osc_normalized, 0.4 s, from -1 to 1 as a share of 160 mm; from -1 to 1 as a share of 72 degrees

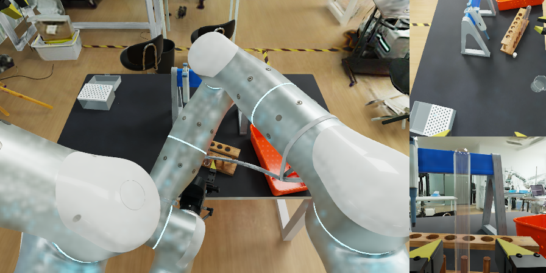R 539 8 116, 96 -27 -2, -27 -96 0, 47. L 720 471 540, 11 -30 -95, -99 -8 -8, 47. Camera 60 27 839, 63 -2 -77, -2 -100 1

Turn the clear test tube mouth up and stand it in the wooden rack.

[0.009, -0.001, -0.001, 0.000, 0.002, -0.002, -0.09, 0.000, 0.000, 0.000, 0.000, 0.000, 0.000, -0.10]
